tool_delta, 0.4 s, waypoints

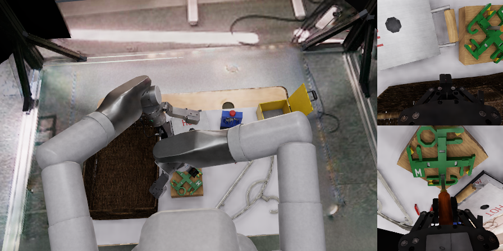R -17 1116 340, 17 97 17, -72 0 70, 18. L -85 1122 442, 24 96 -17, 2 -18 -98, 0. Camera 1238, -2 91 41, 100 2 0

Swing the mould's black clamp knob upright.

R501500505500500500482 L500500500500500500500
